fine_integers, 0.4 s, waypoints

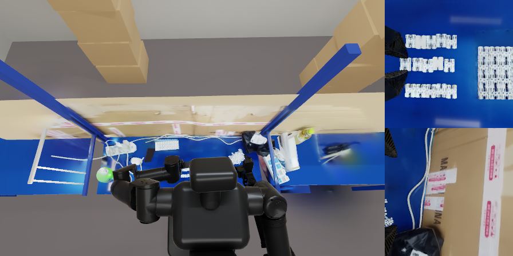R 263 -221 183, 80 13 -59, 15 -99 -1, 95. L 202 146 21, 0 -7 -100, -100 0 0, 19. Camera 15 55 1390, 34 0 -94, -2 -100 -1
26295,-22082,18284,-27290,-2058,-13834,9460,20242,14594,2126,21852,-21885,841,1915

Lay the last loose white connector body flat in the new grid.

26295,-22082,18284,-27290,-2058,-13834,9460,20205,14088,1713,21935,-21804,814,3186
